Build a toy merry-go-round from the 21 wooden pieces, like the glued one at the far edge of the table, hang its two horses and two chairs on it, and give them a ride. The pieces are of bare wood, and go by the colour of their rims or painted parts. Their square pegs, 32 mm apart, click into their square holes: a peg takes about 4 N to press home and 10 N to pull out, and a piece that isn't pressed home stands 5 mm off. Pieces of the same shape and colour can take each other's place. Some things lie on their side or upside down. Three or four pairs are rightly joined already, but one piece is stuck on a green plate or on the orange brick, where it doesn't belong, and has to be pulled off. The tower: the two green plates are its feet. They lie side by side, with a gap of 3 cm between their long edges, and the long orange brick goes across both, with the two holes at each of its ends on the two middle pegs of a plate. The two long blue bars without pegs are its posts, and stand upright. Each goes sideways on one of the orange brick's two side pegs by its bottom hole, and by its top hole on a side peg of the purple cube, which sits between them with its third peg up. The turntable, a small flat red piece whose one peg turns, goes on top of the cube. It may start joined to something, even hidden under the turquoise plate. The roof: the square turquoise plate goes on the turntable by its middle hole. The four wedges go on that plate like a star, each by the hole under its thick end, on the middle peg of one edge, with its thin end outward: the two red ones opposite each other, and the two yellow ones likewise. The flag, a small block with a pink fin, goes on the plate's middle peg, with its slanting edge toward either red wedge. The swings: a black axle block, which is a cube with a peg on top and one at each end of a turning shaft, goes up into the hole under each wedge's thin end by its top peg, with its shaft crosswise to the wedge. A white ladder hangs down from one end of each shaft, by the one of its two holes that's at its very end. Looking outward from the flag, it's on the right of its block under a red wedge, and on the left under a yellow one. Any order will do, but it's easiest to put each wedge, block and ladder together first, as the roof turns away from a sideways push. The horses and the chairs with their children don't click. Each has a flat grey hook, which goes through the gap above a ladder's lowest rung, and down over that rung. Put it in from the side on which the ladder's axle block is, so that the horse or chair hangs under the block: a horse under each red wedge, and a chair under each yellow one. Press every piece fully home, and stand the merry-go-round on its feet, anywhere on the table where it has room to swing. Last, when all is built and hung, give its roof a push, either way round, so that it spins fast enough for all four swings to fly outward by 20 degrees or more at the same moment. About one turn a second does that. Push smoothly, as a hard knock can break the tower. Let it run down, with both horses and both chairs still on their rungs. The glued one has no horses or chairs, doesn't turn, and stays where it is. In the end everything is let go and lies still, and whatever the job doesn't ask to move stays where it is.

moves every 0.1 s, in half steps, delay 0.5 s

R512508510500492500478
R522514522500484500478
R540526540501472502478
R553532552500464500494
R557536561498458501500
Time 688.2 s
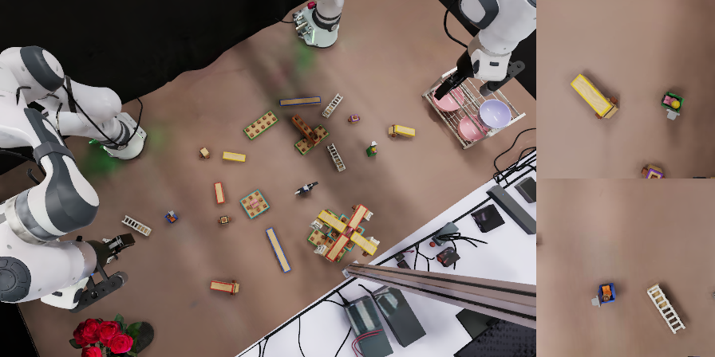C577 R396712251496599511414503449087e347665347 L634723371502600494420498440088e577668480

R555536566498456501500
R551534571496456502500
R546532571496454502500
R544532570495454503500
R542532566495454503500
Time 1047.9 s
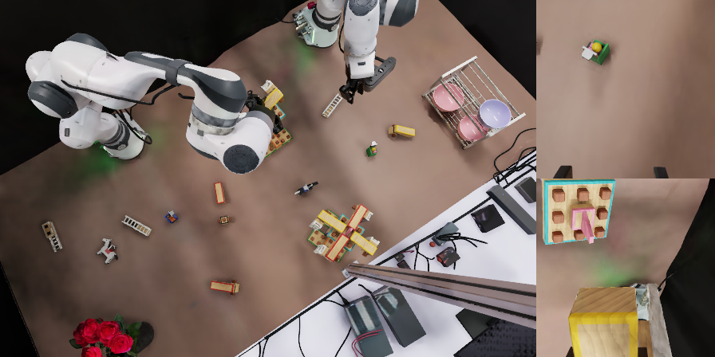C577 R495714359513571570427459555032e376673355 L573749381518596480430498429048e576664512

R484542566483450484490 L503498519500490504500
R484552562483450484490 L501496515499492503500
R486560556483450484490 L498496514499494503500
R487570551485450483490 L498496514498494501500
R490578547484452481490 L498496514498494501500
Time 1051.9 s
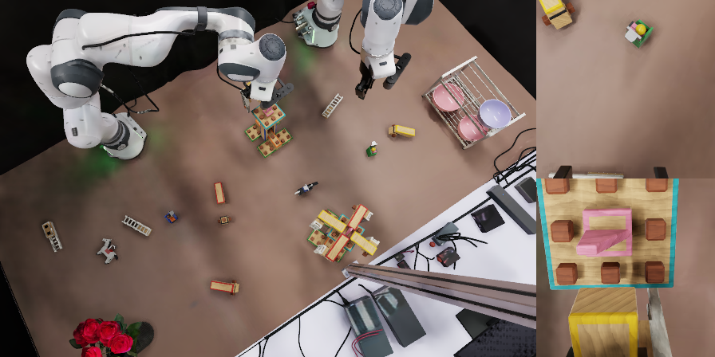C577 R485760392485597518421499438032e377673370 L582754388513598487442497418048e578665514

R503502501
R504502500
R504502500
R504502500
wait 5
R504510500
R507518501
R507530501
R507536501501500497490
R503534501
R501530502
R497524504
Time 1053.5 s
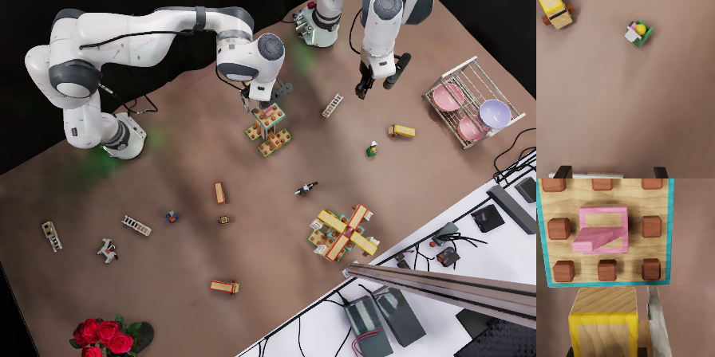C577 R485760392485597518421499439032e377673370 L582754388513598487442497418048e578665514

R497516504
R499516503
R501516502
R501518502
R503518501
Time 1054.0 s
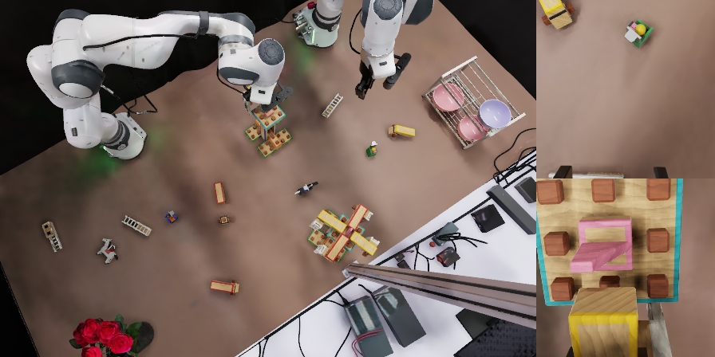C577 R486765391486597518420500440032e378673370 L582754388513598487442497418048e578665514

R503516501
R503512501
R501508502
R501506502
R501506502
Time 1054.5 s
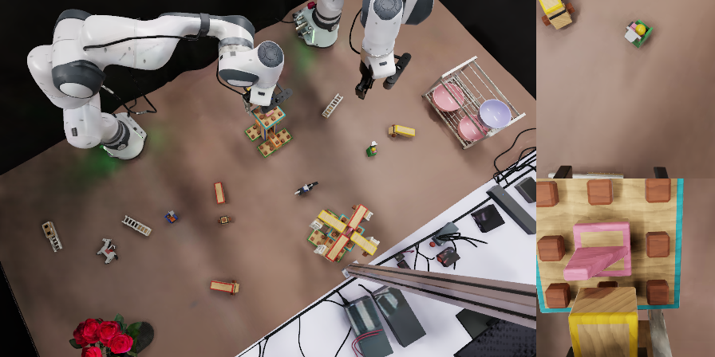C577 R486767391487598518420500440032e378673370 L582754388513598487442497418048e578665514

R501504502
R501504502
hold
hold
hold
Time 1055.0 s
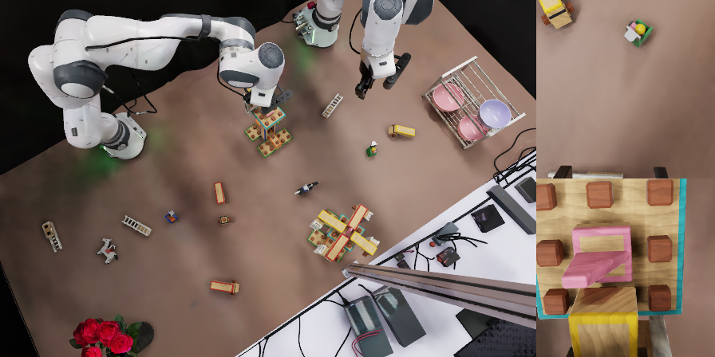C577 R486769391486598518420500440032e378674371 L582754388513598487442497418048e578665514

hold
hold
R500498504
hold
hold
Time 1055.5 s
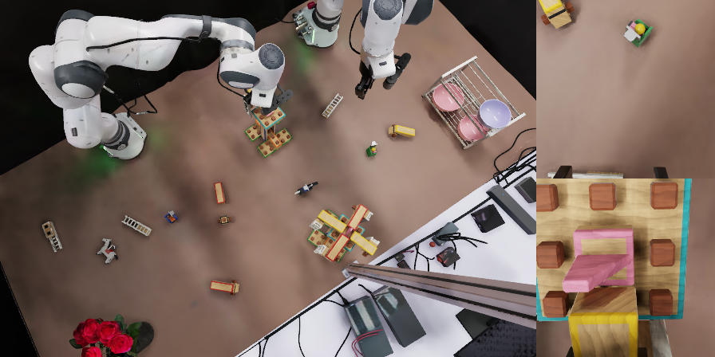C577 R486769391486598517421500438032e379674371 L582754388513598487442497418048e578665514

hold
hold
hold
R499502498
R499504498
R499506498
